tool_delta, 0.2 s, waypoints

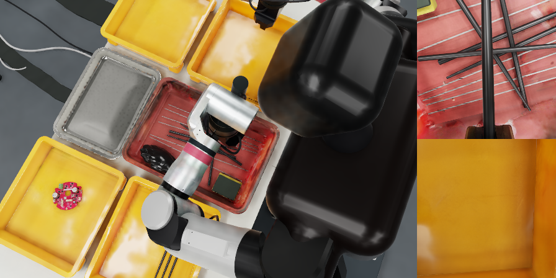R 187 948 606, 2 100 2, 50 -3 87, 45. L 40 944 236, -1 100 1, -77 -1 64, 7. Camera 1104, 0 97 22, 100 0 0

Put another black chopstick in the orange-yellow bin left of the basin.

L544490500501499501493
